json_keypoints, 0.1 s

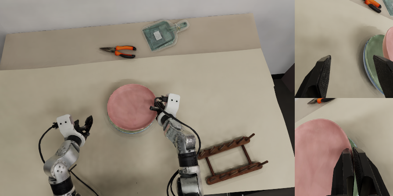R 465 -80 82, 80 28 -53, -1 -88 -47, 5. L 401 183 109, 83 -15 -53, 10 -91 41, 49. Camera 71 -33 1015, 41 -1 -91, -4 -100 0
{"right": {"points": [369.5, -114.0, 146.0, 465.2, -69.6, 87.7, 465.0, -91.2, 76.0]}, "left": {"points": [300.8, 200.7, 172.5, 404.3, 151.7, 122.9, 397.2, 214.2, 94.4]}}

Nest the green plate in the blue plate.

{"right": {"points": [373.4, -101.9, 122.8, 469.3, -59.3, 63.8, 469.6, -77.1, 54.7]}, "left": {"points": [300.3, 202.7, 170.6, 403.3, 152.4, 120.6, 396.0, 215.9, 91.2]}}
